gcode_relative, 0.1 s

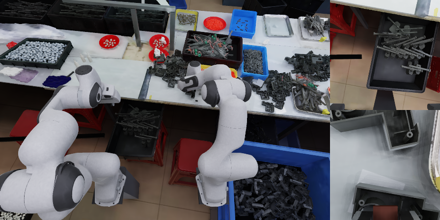R 644 -220 27, -1 -1 -100, -1 -100 1, 23. L 336 310 318, 2 0 -100, 3 -100 0, 78. Camera -183 -32 1155, 50 1 -87, 0 -100 -1

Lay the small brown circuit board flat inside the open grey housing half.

T1 G91 G1 X-0.2 Y0.1 Z8.1 A0.0 B0.0 C0.0 S26.6
